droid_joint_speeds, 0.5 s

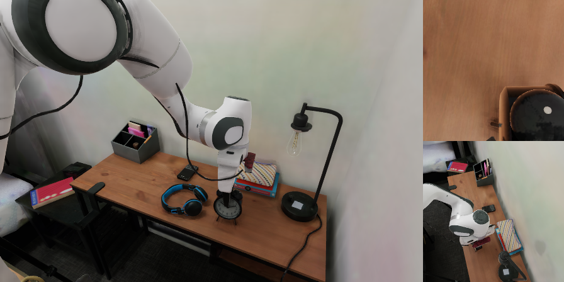R joints -17 26 -6 -116 -2 135 108, 512 -230 86, -16 -1 -99, -98 -12 16, 49. Camera -27 -389 643, 80 32 -51, 37 -93 -1

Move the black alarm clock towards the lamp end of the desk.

[0.00, 0.00, 0.00, 0.00, 0.00, -0.01, 0.01, 0.93]
